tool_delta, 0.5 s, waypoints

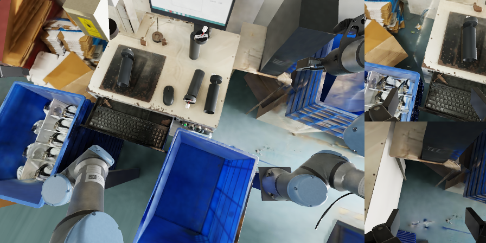R 448 503 316, 12 91 39, 99 -8 -11, 81. L -528 454 275, 0 87 49, 100 1 -2, 88. Camera 868, 0 97 24, 100 0 0

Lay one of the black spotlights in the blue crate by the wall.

R529314579466508525499
